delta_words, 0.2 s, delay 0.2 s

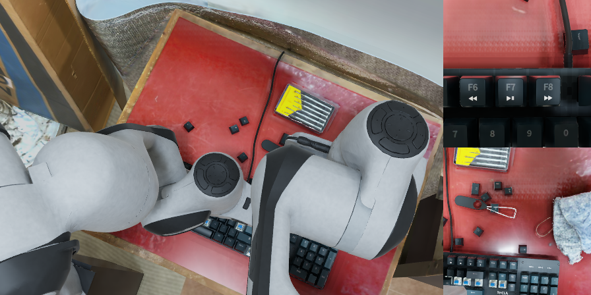R 185 863 165, -2 100 0, 94 2 -34, 78. L -11 1104 163, -1 100 0, 91 1 -41, 14. Camera 1166, 0 97 24, 100 0 0

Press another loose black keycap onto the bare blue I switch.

L left 2 down 4 near 3 tipaway 0 close 3
